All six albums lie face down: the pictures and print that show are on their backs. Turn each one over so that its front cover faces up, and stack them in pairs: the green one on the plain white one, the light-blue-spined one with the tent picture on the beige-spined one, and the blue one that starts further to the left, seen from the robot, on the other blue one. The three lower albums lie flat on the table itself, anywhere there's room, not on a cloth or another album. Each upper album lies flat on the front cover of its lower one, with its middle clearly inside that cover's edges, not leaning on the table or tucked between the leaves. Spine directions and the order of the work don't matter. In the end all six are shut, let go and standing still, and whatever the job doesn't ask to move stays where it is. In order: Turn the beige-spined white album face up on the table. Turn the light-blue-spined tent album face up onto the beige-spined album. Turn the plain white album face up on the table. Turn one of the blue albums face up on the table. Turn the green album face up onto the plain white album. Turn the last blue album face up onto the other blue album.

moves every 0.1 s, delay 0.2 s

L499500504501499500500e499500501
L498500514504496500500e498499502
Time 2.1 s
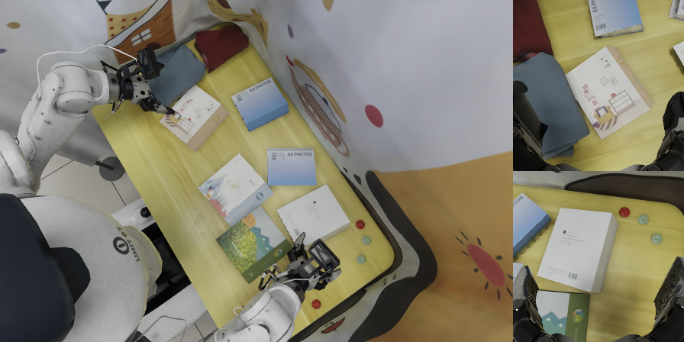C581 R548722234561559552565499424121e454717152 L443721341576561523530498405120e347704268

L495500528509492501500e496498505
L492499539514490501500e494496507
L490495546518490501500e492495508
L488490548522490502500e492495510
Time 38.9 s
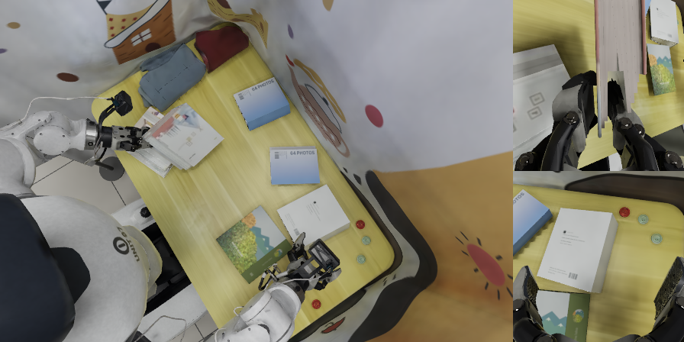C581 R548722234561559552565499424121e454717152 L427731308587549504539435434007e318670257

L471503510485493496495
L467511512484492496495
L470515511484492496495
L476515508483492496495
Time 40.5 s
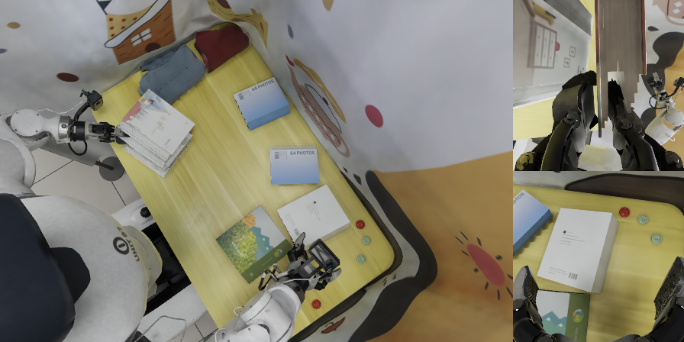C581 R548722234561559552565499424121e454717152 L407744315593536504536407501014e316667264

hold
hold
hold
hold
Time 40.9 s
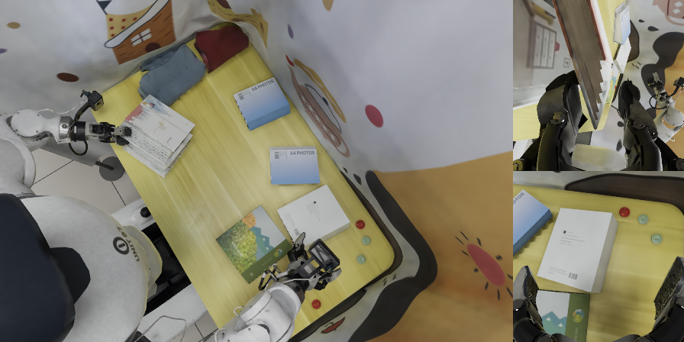C581 R548722234561559552565499424121e454717152 L407744315593536504536407501034e316667263

L493505499500500503500
L487510499500500506500
L485516500500500508500
L486519500500500510500
L483521500499500512500
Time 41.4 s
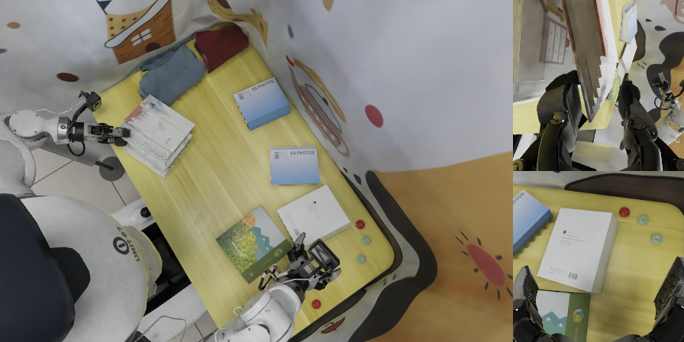C581 R548722234561559552565499424121e454717152 L404747314590543504543410501034e315666264

L481521500499500513500
L480514500500500513500
L480507499500500512500
L478502499500500509500
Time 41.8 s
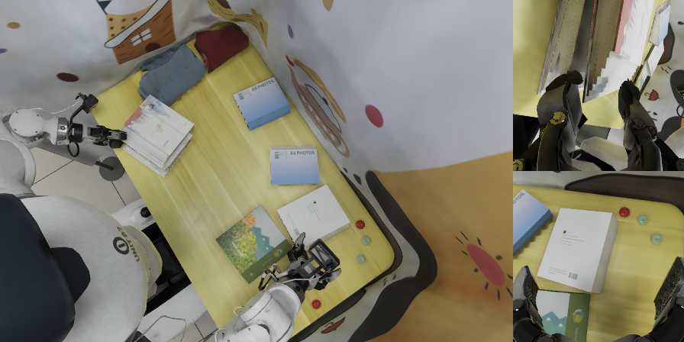C581 R548722234561559552565499424121e454717152 L396756314581559503559419502034e314663264

L477500499500500506500
L479492499500500504500
L482483499500500503500e500488482
L488468499500500500514e501487474
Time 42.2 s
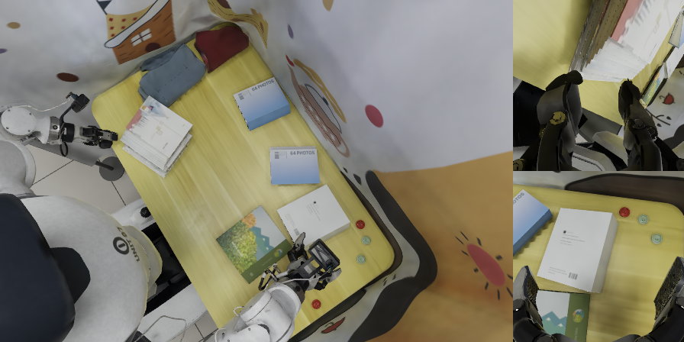C581 R548722234561559552565499424121e454717152 L388755314575566504566425503034e313657262

L493456501500499497514
L495449501501500494520
L495447499501501492513e507489470
L496470499501500496507e507501476
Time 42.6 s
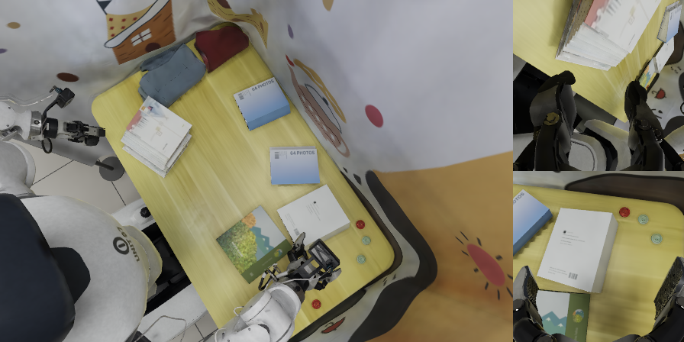C581 R548722234561559552565499424121e454717152 L385738314578562503562422503053e313652254

L499492504
hold
hold
hold
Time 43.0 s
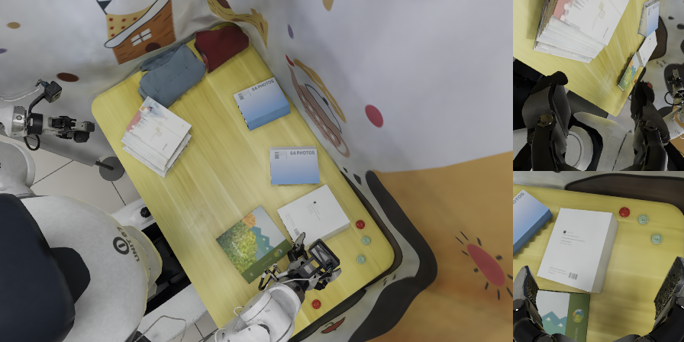C581 R548722234561559552565499424121e455717152 L384730314581559504559419502059e315650248

hold
R511489499501504498500 L505501498504505500505
R521478497503507497500 L511501496509510500505
R518480499503506497500 L512500496508509499500e507522489
R520480497502505498500 L514500495508508499505e510527485
R523477497501505498500 L519500496510509499500
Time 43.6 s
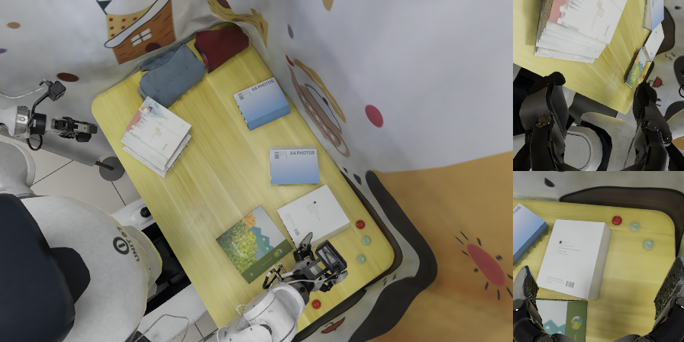C581 R554716233567556549560499420121e458717155 L387731312580560500559420489064e315653248

R522478497502505497500 L517499495508509499500
R521478497502504497500 L519501493508509498505e507517494
R524476496501505498500 L523502492510510498500e509521493
R522478497501505498500 L522500493508508498500
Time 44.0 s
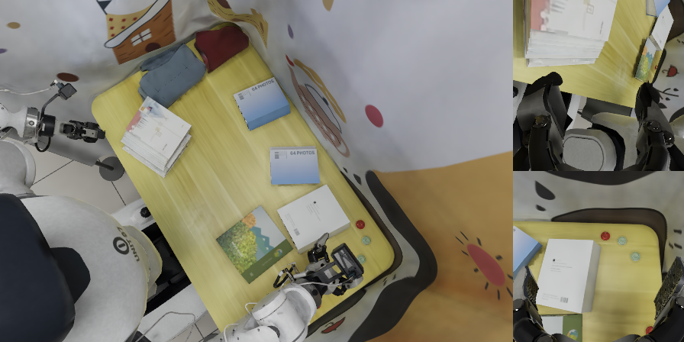C581 R562708232571553547555500417121e464716160 L393732310580560498557423471070e318660245

R522478497502506497500 L523500492508509498500
R524476496502508496500e521494507 L527502490510511498500
R519480498502506497500e517495504 L523501492508508498500
R508491500 L526501490508508498508
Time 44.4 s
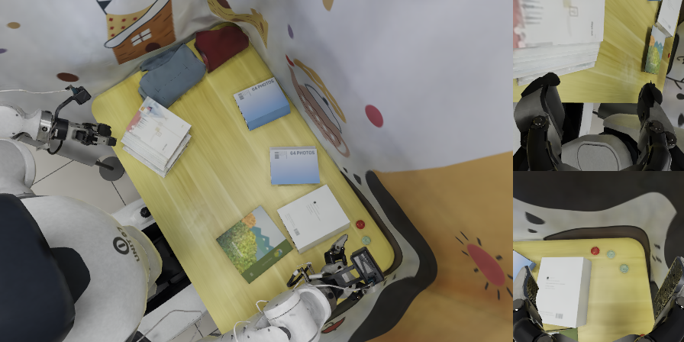C581 R571698230577549540546500411121e471715163 L402734307580559495550428453072e320666244

R502499500 L532503488511511498508
L527499490508509497505
L527499490507508497505
L531503488509509498505
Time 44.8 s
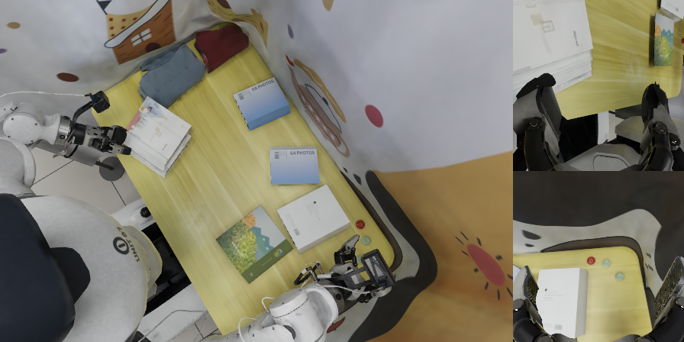C581 R573696230579548540545500411121e474714164 L412734304581558492542434438080e323672245

L530500489507508497500
L530500489507509497505
L533502487509510498500
Re503498493 L532500487508509497500
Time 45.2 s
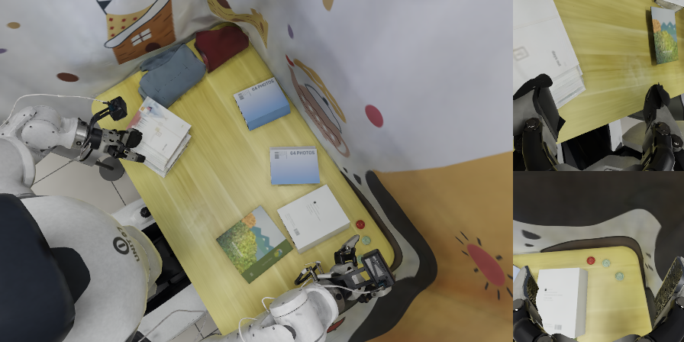C581 R573696230578548539545500411121e475714164 L423737300580559490533442426086e326679246

Re503498493 L532500488508509497505
L533502487509510497505e509517513
L533500487508509496500e508516514
L532502486508509497505
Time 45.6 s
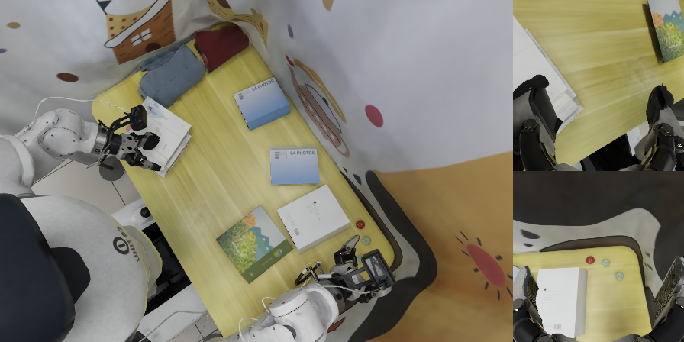C581 R573696230578548539545500411121e475714163 L436738296580559487521452415092e330686250

L534504486508510497500
L534502486507509497500
L533503487508509497500
L534503486508510497500
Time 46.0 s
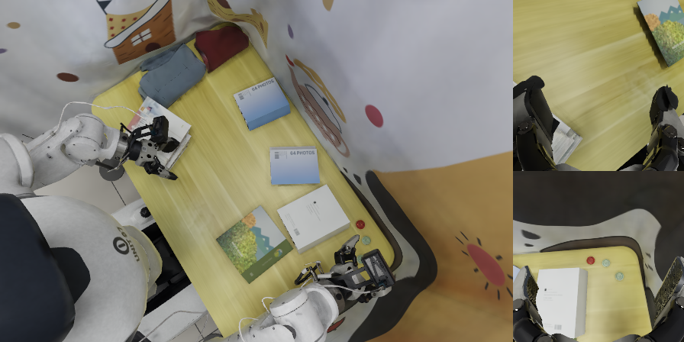C581 R573696230579548539545500411121e475714162 L449739291580558484508463408097e335693255

Re503498493 L533503486508510497500
Re503498493 L533503486508509497500
L534503486508509497500
L533503486508509497500
